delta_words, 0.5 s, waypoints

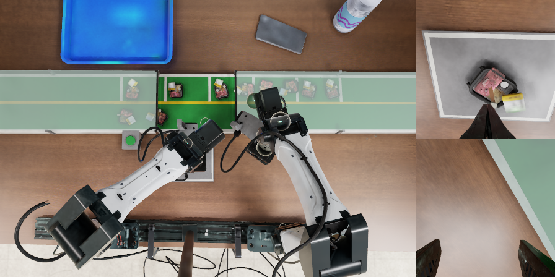R 168 907 98, 1 100 -1, 56 0 83, 60. L -39 941 52, -2 100 -2, 100 2 0, 0. Camera 998, 2 99 12, 100 -2 0

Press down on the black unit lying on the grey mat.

R right 0 tipaway 0 open 1 L right 1 down 30 near 1 tipaway 0
